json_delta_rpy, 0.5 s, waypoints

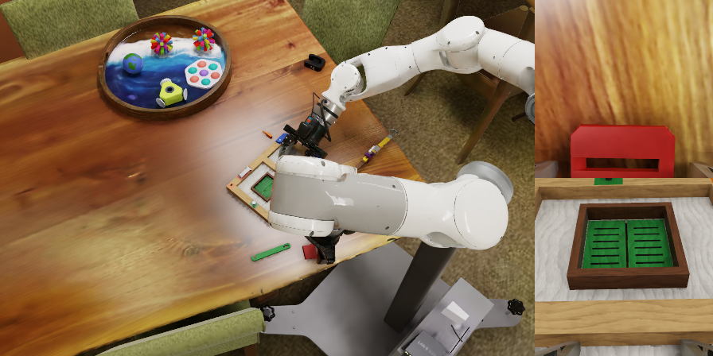R 454 129 18, -2 85 -53, 100 3 0, 43. L 227 259 14, 7 11 -99, -82 57 1, 57. Camera -33 693 1204, 36 -36 -86, -71 -70 0

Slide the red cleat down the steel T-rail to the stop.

{"right": {"position": {"x": 0.3, "y": -0.6, "z": -0.1}, "grip": 0.54}, "left": {"position": {"x": 0.1, "y": -0.8, "z": -0.5}, "rotation": {"roll": -0.4, "pitch": 0.0, "yaw": -0.3}, "grip": 0.00}}
